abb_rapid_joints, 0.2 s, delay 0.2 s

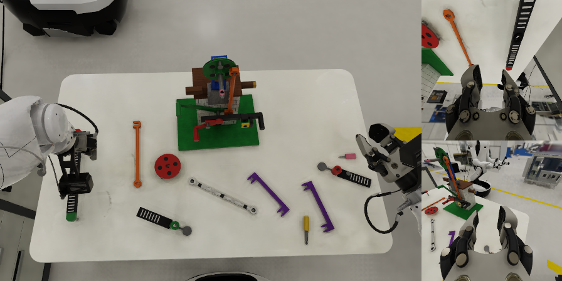R joints -32 3 -3 -116 -16 0 -30, 452 -315 261, 87 49 -3, 49 -87 0, 39. L joints -36 -62 83 -82 117 -3 38, 499 361 141, 17 0 -99, -2 100 -1, 41. Camera 186 53 897, 39 -2 -92, -6 -100 0
T_ROB_R: MoveAbsJ [-32.3,3.3,-3.1,-116.1,-16.4,0.3,-30.0], vmax, fine, tool0;
T_ROB_R: g_MoveTo 39.4;
T_ROB_L: MoveAbsJ [-36.4,-62.2,82.6,-82.5,117.3,-3.1,37.5], vmax, fine, tool0;
T_ROB_L: g_MoveTo 41.4;

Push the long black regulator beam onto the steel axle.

T_ROB_R: g_MoveTo 39.9;
T_ROB_L: MoveAbsJ [-25.2,-61.3,81.4,-64.2,117.9,4.6,50.9], vmax, fine, tool0;
T_ROB_L: g_MoveTo 42.1;
